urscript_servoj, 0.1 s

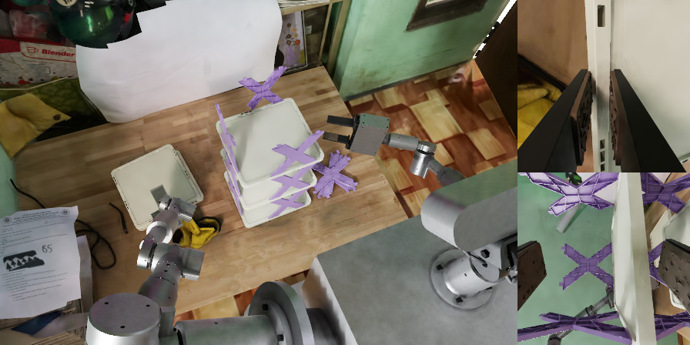R joints 105 -109 -62 -47 103 70 -35, 580 -196 385, 57 82 0, -1 0 -100, 77. L joints 38 111 -87 5 9 22 -139, 636 364 76, 34 6 -94, 93 14 34, 11. Torso joints 103. Base. Camera 7 261 1408, 44 -17 -88, -36 -93 0
servoj([1.8409, -1.9110, -1.0826, -0.8117, 1.8023, 1.2237, -0.6163]) # right
rq_move(2) # right
servoj([0.6550, 1.9419, -1.5242, 0.0932, 0.1487, 0.3863, -2.4243]) # left
rq_move(220) # left
set_torso([0.103])
set_base([0.000, 0.000, 0.0000])

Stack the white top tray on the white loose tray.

servoj([1.8252, -1.9159, -1.0910, -0.8656, 1.7933, 1.2195, -0.5760]) # right
rq_move(0) # right
servoj([0.6014, 1.9459, -1.5448, 0.1664, 0.1676, 0.3526, -2.4355]) # left
rq_move(255) # left
set_torso([0.091])
